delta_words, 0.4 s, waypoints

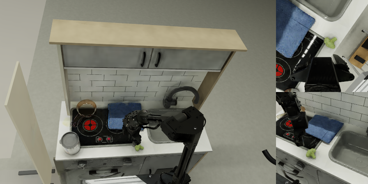R 97 811 438, 6 100 5, 63 0 -78, 56. Camera 887, 12 76 63, 99 -15 0

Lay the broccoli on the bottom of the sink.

R right 35 down 17 near 1 tipnear 2 cw 10 tipleft 4
